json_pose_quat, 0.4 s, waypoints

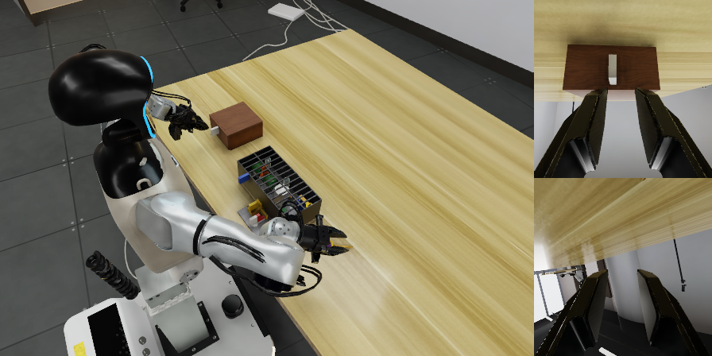R 325 -234 120, 81 -33 -48, 47 86 21, 27. L 233 327 83, 71 6 -70, -9 100 0, 24. Camera -16 -480 790, 33 56 -76, 86 -51 0
{"right": {"position": [0.325, -0.234, 0.120], "rotation": [0.507, 0.262, 0.820, -0.037], "gripper": 0.027}, "left": {"position": [0.233, 0.327, 0.083], "rotation": [0.385, -0.040, 0.922, 0.018], "gripper": 0.024}}

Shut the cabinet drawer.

{"right": {"rotation": [0.507, 0.262, 0.820, -0.036], "gripper": 0.028}, "left": {"position": [0.222, 0.320, 0.091], "rotation": [0.382, -0.026, 0.924, 0.007]}}
